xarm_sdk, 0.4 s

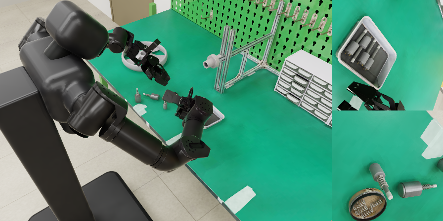R 483 -32 71, 14 65 -75, 76 42 50, 47. L 509 119 146, 37 -76 -54, -83 -53 17, 25. Camera -158 -785 1059, 42 57 -71, 81 -59 0
right.set_servo_cartesian([482.9, -31.7, 71.0, 146.0, -25.5, 135.1])
right.set_gripper_position(368)
left.set_servo_cartesian([509.3, 118.5, 146.4, 162.7, -55.3, -43.3])
left.set_gripper_position(198)

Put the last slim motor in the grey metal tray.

right.set_servo_cartesian([464.4, -14.9, 63.1, 148.4, -40.1, 122.1])
right.set_gripper_position(371)
left.set_servo_cartesian([497.4, 115.7, 153.6, 156.8, -66.5, -47.0])
left.set_gripper_position(237)
